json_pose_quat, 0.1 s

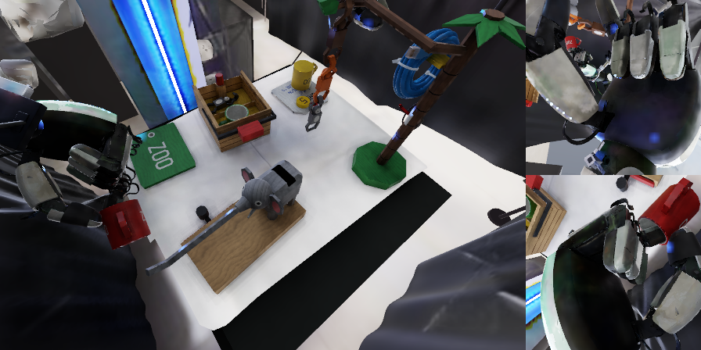R 452 -275 105, 67 -24 -70, 12 -90 43, 2, tips 16 85 74, 15 57 77, 15 73 13, 34 72 4, 50 73 -9. L 451 211 217, 48 -47 -74, 43 -61 66, 32, tips 35 -104 68, 35 -45 70, 19 -73 9, 32 -72 -5, 47 -70 -19. Camera 668 -182 402, -41 33 -85, 60 80 2
{"right": {"position": [0.452, -0.275, 0.105], "rotation": [0.184, 0.913, 0.136, 0.338], "gripper": 0.002, "thumb": [0.016, 0.085, 0.074], "index": [0.015, 0.057, 0.077], "middle": [0.015, 0.073, 0.013], "ring": [0.034, 0.072, 0.004], "little": [0.050, 0.073, -0.009]}, "left": {"position": [0.451, 0.211, 0.217], "rotation": [0.320, 0.883, 0.302, 0.164], "gripper": 0.032, "thumb": [0.035, -0.104, 0.068], "index": [0.035, -0.045, 0.070], "middle": [0.019, -0.073, 0.009], "ring": [0.032, -0.072, -0.005], "little": [0.047, -0.070, -0.019]}}

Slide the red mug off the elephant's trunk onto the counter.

{"right": {"position": [0.429, -0.266, 0.102], "rotation": [0.154, 0.943, 0.087, 0.282], "gripper": 0.000, "thumb": [0.016, 0.086, 0.074]}, "left": {"gripper": 0.037, "thumb": [0.035, -0.104, 0.067]}}
